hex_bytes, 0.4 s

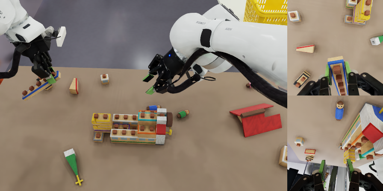R 17 620 540, -61 79 -5, 22 11 -97, 49. L -314 592 555, 25 96 -10, 20 -15 -97, 31. Camera 778, 0 78 62, 100 0 0

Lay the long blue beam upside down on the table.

78E6E68B08336779FD6EEA5281A89676AA72889FFF
